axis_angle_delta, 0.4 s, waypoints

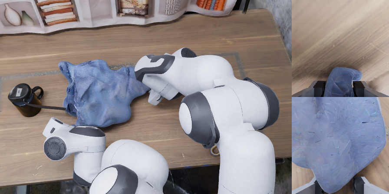R 630 -137 32, 16 39 -90, 93 -36 1, 34. L 460 176 33, 50 -6 -86, 55 79 26, 35. Camera 2 -31 1127, 47 -6 -88, -12 -99 0

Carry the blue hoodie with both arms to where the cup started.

right position: -0.2 1.6 0.2; rotation: 0.07 0.41 0.91 1.2; gripper: 2.9
left position: 0.1 -0.7 0.1; rotation: -0.53 0.11 -0.84 0.8; gripper: 0.0
